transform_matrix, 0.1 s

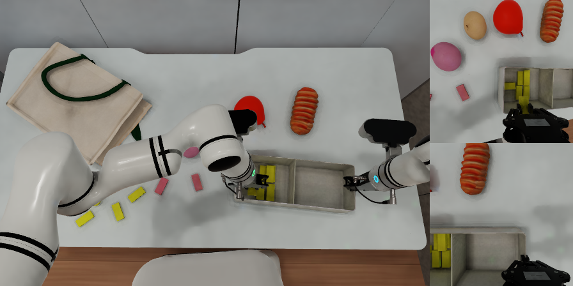R 267 -343 64, 0 0 -100, -12 -99 0, 2. L 268 -85 110, -4 -24 -97, -7 -97 24, 19. Camera 149 -6 841, 30 1 -96, -1 -100 -1
right matrix: 0.993 -0.119 -0.003 0.267 -0.119 -0.993 -0.002 -0.343 -0.003 0.002 -1.000 0.064; gripper: 0.002
left matrix: 0.997 -0.070 -0.037 0.268 -0.077 -0.967 -0.241 -0.085 -0.018 0.243 -0.970 0.110; gripper: 0.019

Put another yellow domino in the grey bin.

right matrix: 0.993 -0.120 -0.003 0.267 -0.120 -0.993 -0.002 -0.344 -0.003 0.002 -1.000 0.064; gripper: 0.000
left matrix: 0.995 -0.085 -0.047 0.267 -0.095 -0.957 -0.274 -0.114 -0.021 0.277 -0.961 0.092; gripper: 0.000
